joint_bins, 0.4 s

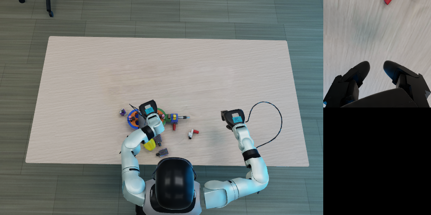R joints -37 -78 39 7 -16 0 2, 320 -264 147, 1 1 -100, 90 44 2, 24, tips -11 66 126, -10 97 124, -47 42 56. L joints -76 24 -74 28 -31 69 34, 382 97 82, 10 -14 -99, 98 20 7, 20, tips 10 65 126, 10 93 128, 46 40 54. Camera 59 57 1200, 30 0 -95, 3 -100 1

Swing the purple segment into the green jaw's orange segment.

128 128 128 128 128 128 128 76 128 128 128 128 128 128 128 128 128 120 139 133 106 122 144 127 74 128 128 128 128 128 128 128 128 128
